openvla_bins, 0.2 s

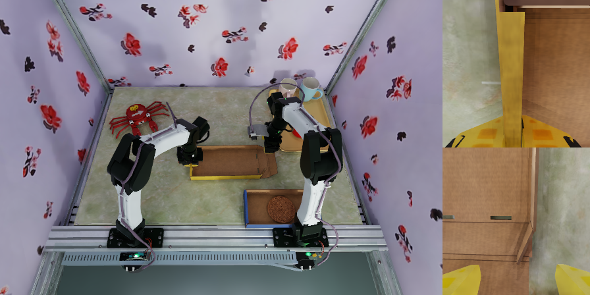R 188 -16 1029, -21 53 82, -4 -84 54, 57. L -126 69 1028, -4 53 85, 100 -1 5, 8. Camera 949, 1 -51 -86

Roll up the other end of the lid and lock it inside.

128 128 128 128 128 128 160 128 128 128 128 128 128 0
